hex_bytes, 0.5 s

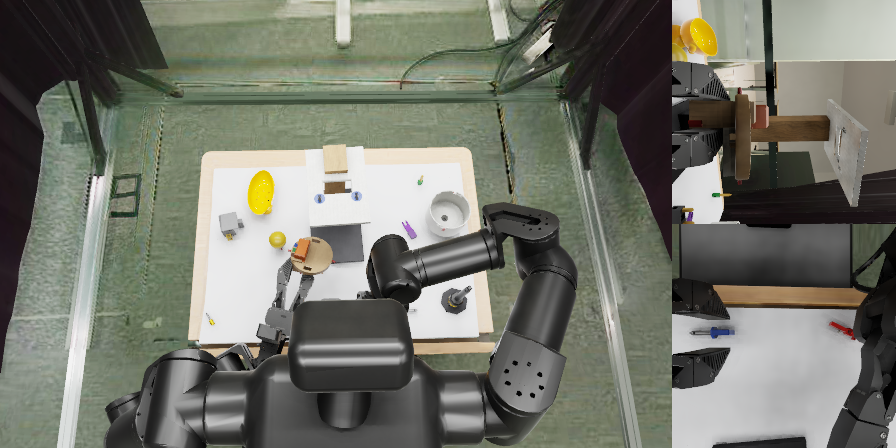R 67 1270 199, -13 99 -1, -4 0 100, 33. L -80 1188 324, 24 -7 97, 97 1 -24, 28. Camera 1334, 1 94 34, 100 -1 0

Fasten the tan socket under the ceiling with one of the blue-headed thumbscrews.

7EE7F48EA81A81C802C88800800800800800800DE8
